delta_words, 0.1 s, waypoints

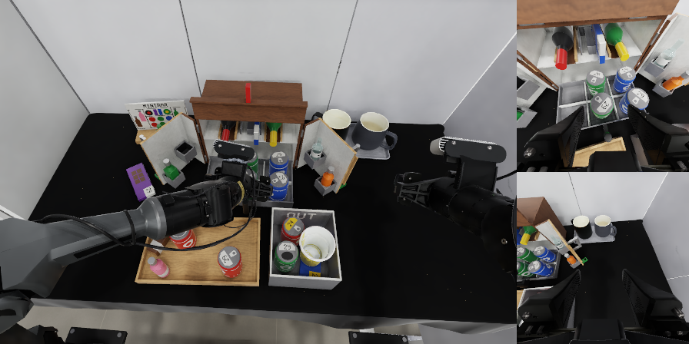R 297 403 256, 8 69 72, 99 2 -13, 70. L -28 516 341, 20 71 67, 97 -4 -25, 71. Camera 638, 0 82 57, 100 0 0

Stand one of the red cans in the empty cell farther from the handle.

R up 1 tipaway 0 open 1 L left 10 up 23 near 41 ccw 1 tipleft 2 open 1
